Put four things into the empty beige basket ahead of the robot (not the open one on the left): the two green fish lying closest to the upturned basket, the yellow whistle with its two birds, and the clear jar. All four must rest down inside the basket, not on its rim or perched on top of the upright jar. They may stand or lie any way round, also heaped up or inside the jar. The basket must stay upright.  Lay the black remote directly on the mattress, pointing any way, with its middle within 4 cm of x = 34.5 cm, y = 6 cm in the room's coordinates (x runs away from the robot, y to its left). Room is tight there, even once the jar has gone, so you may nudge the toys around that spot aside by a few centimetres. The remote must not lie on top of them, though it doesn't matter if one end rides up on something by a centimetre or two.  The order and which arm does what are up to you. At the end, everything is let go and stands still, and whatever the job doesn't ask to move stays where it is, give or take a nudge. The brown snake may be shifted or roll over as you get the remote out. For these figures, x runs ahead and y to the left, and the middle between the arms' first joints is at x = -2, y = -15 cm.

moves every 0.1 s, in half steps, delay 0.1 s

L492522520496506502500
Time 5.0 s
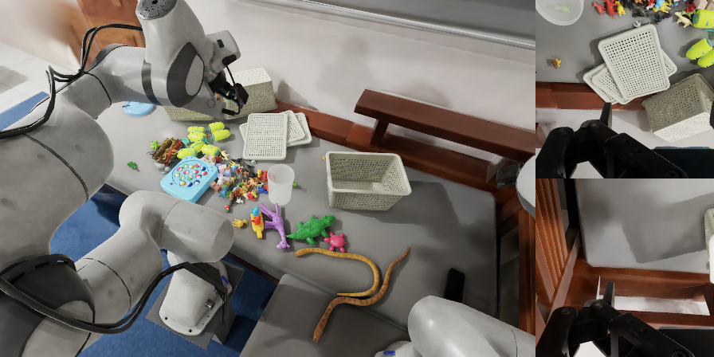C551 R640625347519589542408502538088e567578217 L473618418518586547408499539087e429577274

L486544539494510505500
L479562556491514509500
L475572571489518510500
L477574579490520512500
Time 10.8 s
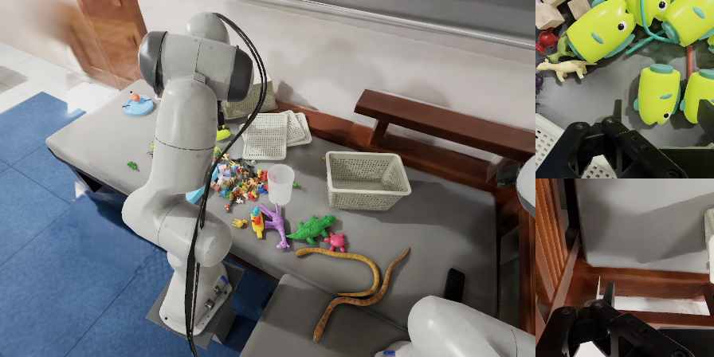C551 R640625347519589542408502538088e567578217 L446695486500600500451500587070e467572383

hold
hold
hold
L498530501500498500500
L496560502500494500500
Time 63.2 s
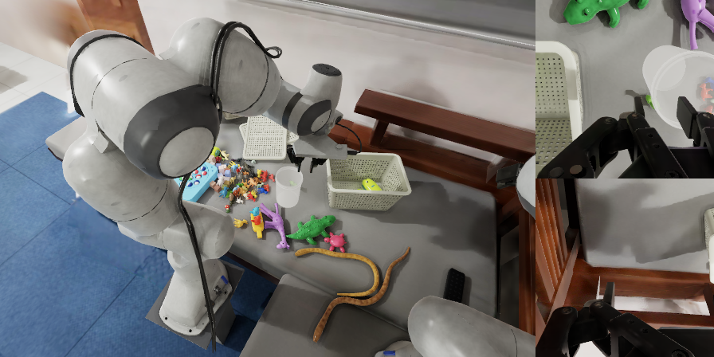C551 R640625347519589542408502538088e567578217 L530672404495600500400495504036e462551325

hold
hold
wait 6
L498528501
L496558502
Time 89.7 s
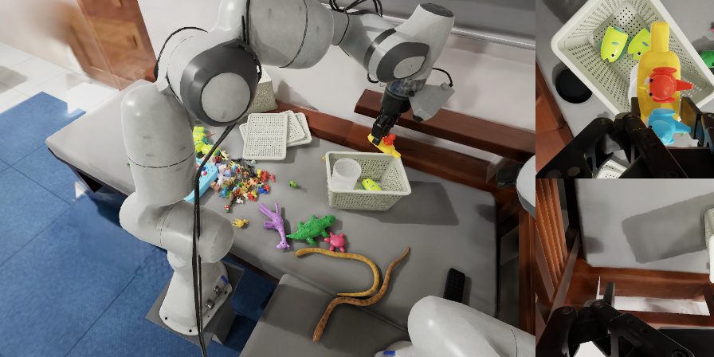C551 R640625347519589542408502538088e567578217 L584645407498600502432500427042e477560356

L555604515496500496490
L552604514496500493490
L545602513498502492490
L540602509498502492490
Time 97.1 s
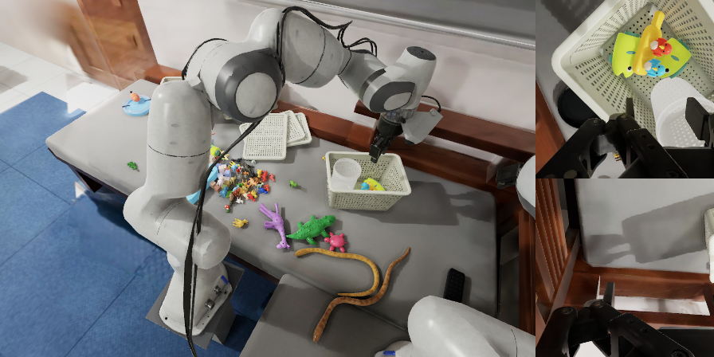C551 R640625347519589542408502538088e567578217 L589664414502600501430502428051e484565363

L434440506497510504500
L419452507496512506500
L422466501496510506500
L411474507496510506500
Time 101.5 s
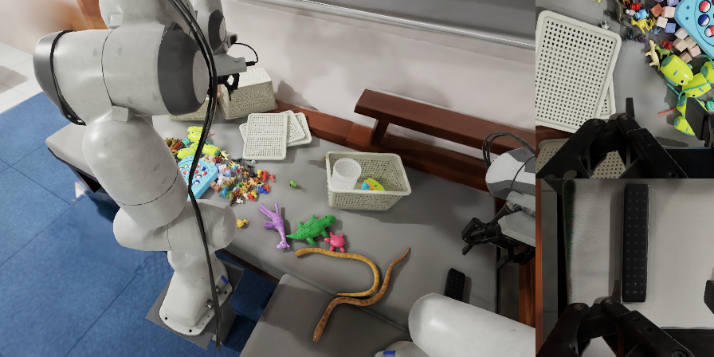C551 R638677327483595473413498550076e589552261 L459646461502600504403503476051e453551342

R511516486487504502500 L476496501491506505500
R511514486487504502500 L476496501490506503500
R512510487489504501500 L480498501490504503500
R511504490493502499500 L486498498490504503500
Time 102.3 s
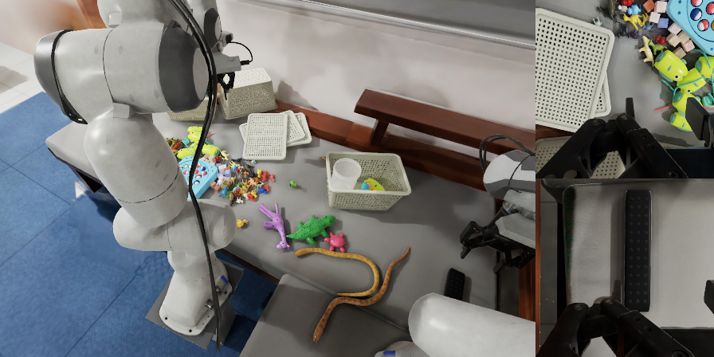C551 R638679326480593469414498550076e592552265 L456646462502600504403502477051e452552343

R509496491 L496498493493502504500
R509498491 L496498493493502504500
R509498491 L496498493493502504500
R509498491 L496498493493502504500
R509498491 L497498495492502502500
R509498491 L499498498494502501500
R508498494
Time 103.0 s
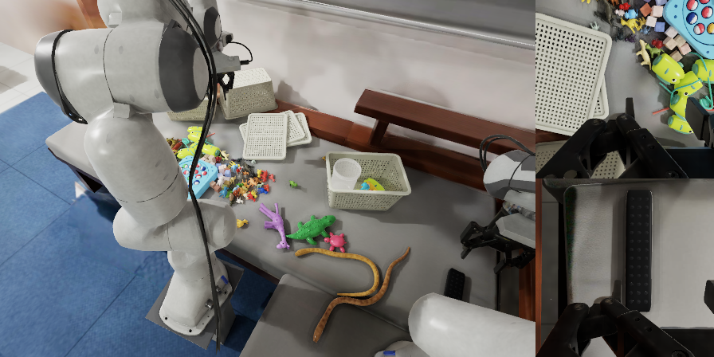C551 R638679326481593469414499551076e592552265 L456645461501600501402501478051e452552343

R506498495
R504498498
hold
hold
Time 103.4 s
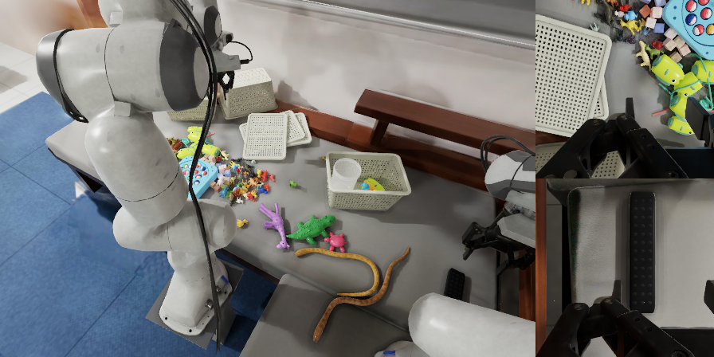C551 R639679325481593468414500551076e592552265 L456645461501600500402501478051e452552344

hold
hold
hold
hold
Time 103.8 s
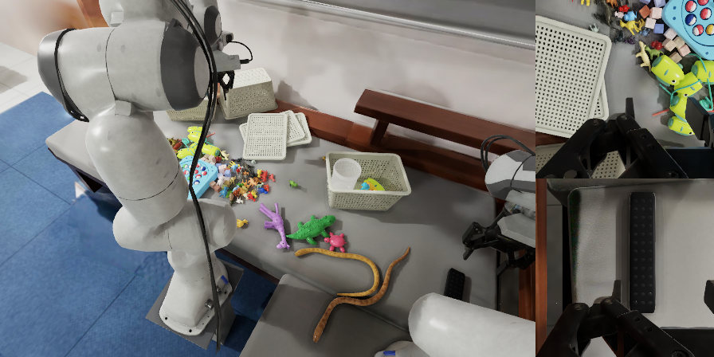C551 R639679325481593468414500551076e592552265 L456645461501600500402500479051e453552344

hold
R495520480504500498500
R492538462509500495500
R486566455514498493500
R483588457520498490500
R477596463523496488500
R475598468520496490500
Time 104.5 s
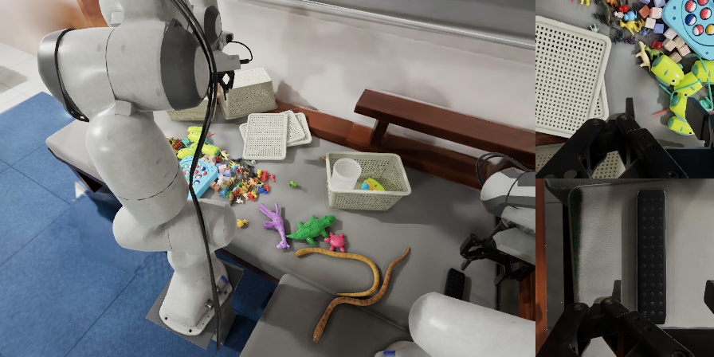C551 R639690320484595472414501552076e593552265 L456645461501600500402500479051e453552344

R474596471516496492500
R476596474513498495500
R479598477510498497500
R484600477506498499500
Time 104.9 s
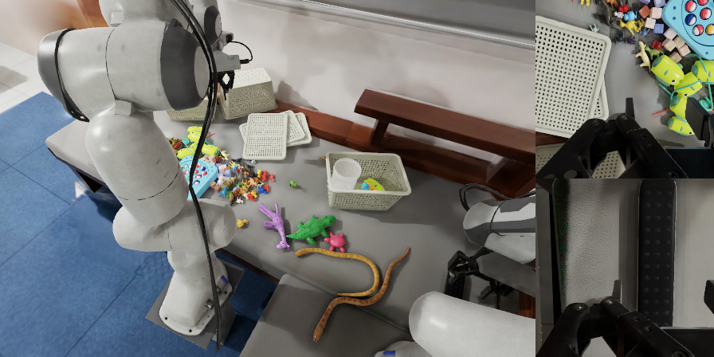C551 R636703316487597477414500551076e596552269 L456645461501600500402500479051e453552344

R487586479
R491572482
R494546487
R496526493
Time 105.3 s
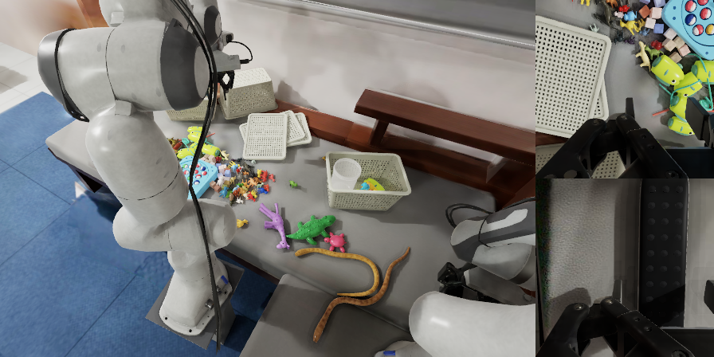C551 R634713314487596477414500550076e602552278 L456645461501600500402500479051e453552344

R498512496
R502504499505500497500
R503498501505500497460
R503494501505500497460
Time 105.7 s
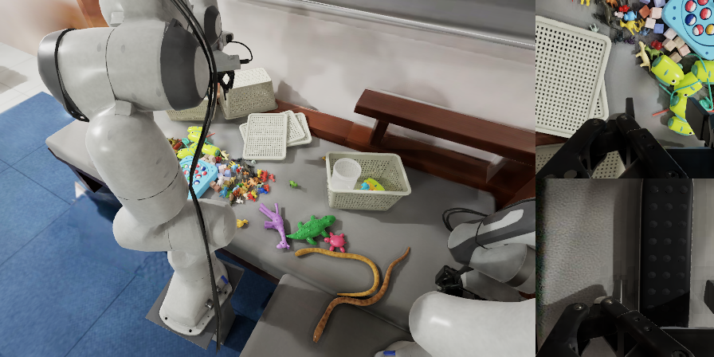C551 R634715313486596476414500550073e604553281 L456645461501600500402500479051e453552344

R503494501505500497460
R503494501505500497460
R503494501505500497460
R501492502505500497460
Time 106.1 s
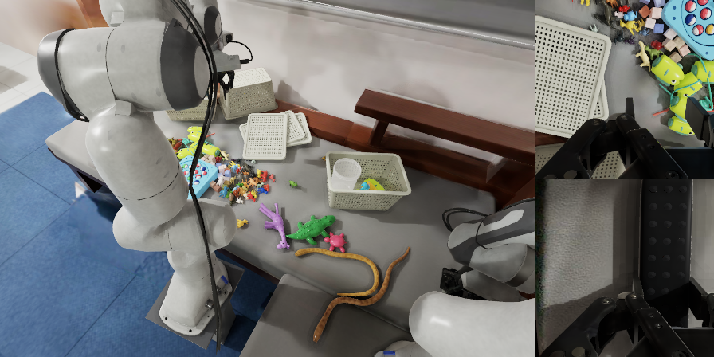C551 R634715314487596477414500550043e603553281 L456645461501600500402500479051e453552344

R499464498505500497460
R499434498505500497460
R499410498505500497490
R500396500507500496490
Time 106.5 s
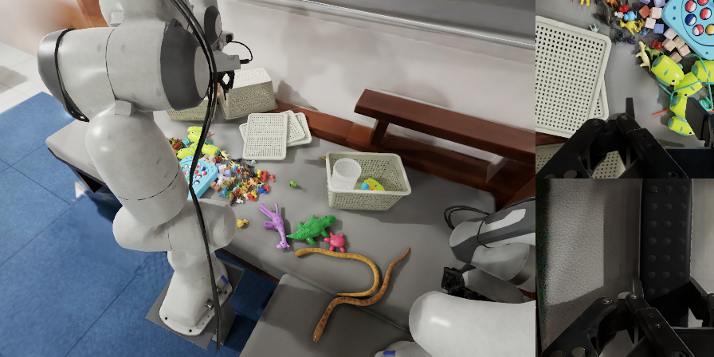C551 R634711313486596475414500550043e600552276 L456645461501600500402500479051e453552344

R498418501509500495490
R495444498509500495490
R493470495507498496490
R489488492
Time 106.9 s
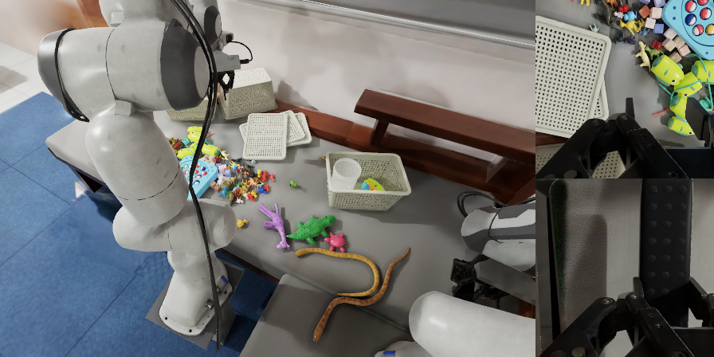C551 R636701315487597478414500551043e594552266 L456645461501600500402500479051e453552344

R488496490
R488498490
R489496492
R490496494
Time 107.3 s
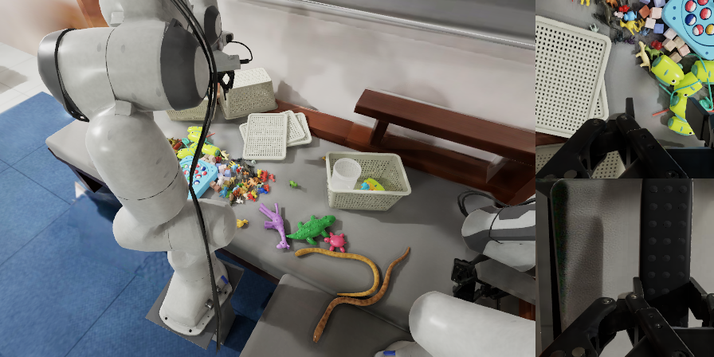C551 R635701314487597477414501551043e593552264 L456645461501600500402500479051e453552344

R492496493
R492496493
R492496493
R490496494
R490496494
R493496495
R494494496
R494494496
R494496496
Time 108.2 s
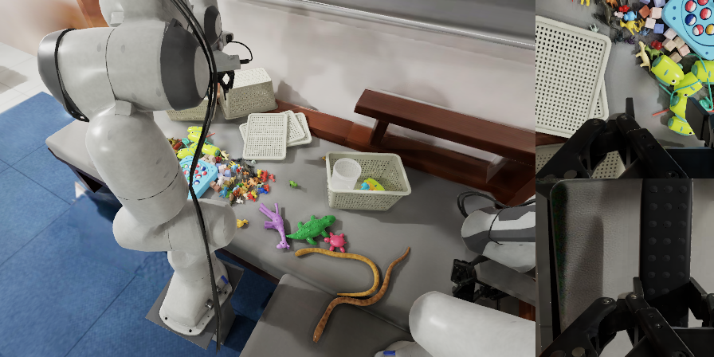C551 R635701314487597478414500551043e592552264 L456645461501600500402500479051e453552344

R494496496
R494496496
R494496496
R494496496
R496496496
R496496497
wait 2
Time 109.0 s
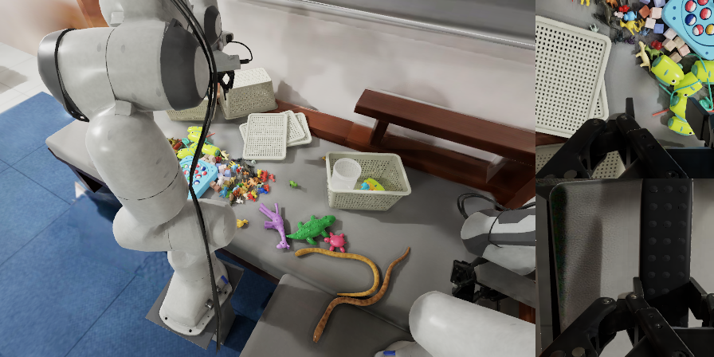C551 R634700313488597479414500551043e591552262 L456645461501600500402500479051e453552344

hold
hold
hold
hold
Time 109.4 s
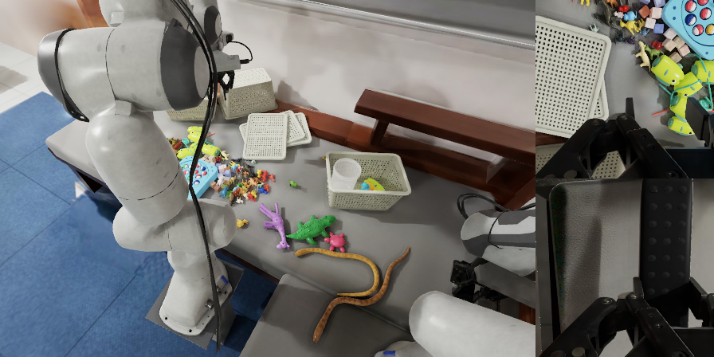C551 R634700313488597479414500550043e590552260 L456645461501600500402500479051e453552344

R496454506
R491406509
R471382526500494500490
R450372548504488500490
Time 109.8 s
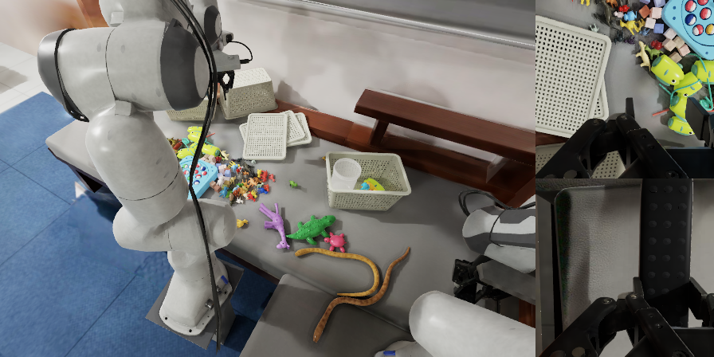C551 R634693313489597476413502549043e586554255 L456645461501600500402500479051e453552344

R425400565505476502490
R411430572504466504490
R427462555503472505490
R427476555499470507490
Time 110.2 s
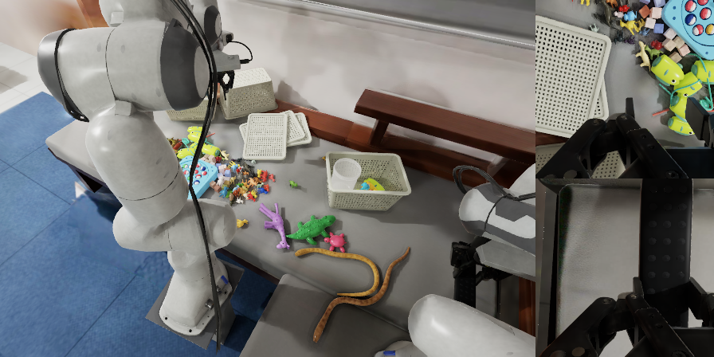C551 R625681320495597478407503536043e580557244 L456645461501600500402500479051e453552344

R426482557497466508490
R415482567497458508490
R407482574497454508490
R404482575496454509490
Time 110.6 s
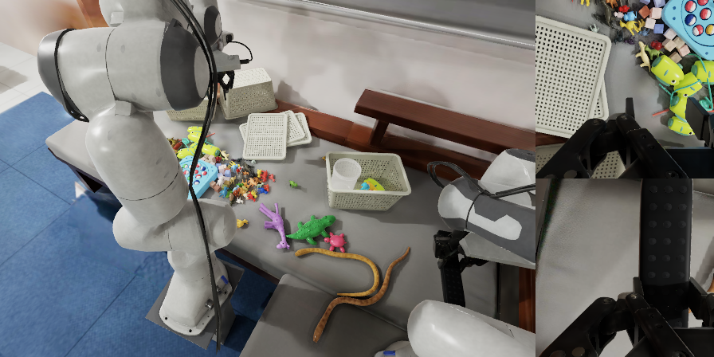C551 R618679326499597478402504520043e582558242 L456645461501600500402500479051e453552344

R404484575496454509490
R404486575494454510490
R402488576493454508490
R400488577493454508490
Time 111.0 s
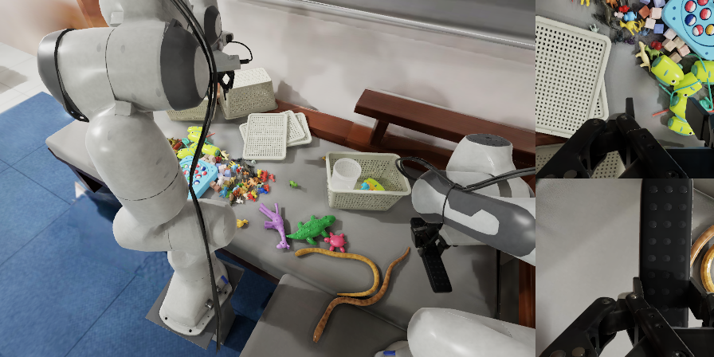C551 R606677336506598479400504493043e585556245 L456645461501600500402500479051e453552344

R400490577493454508490
R398492578491452509490
R398492578491452509490
R397494579491454509490
